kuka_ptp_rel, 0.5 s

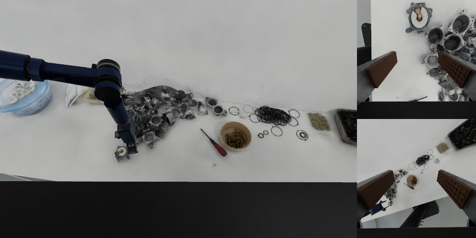R joints 98 -57 -153 -64 -145 -93, 253 -500 504, 57 7 -82, -50 -77 -41, 75. L joints 14 59 -96 99 -67 0, 311 183 113, 0 0 -100, 98 19 0, 74. Torso joints 179. Base. Head 0 58. Camera 24 3 778, 52 0 -85, 0 -100 0

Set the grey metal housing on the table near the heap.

L: PTP_REL {A1 3.13, A2 -4.30, A3 -2.86, A4 2.39, A5 1.49, A6 3.90}
L: GRIP(75.4)
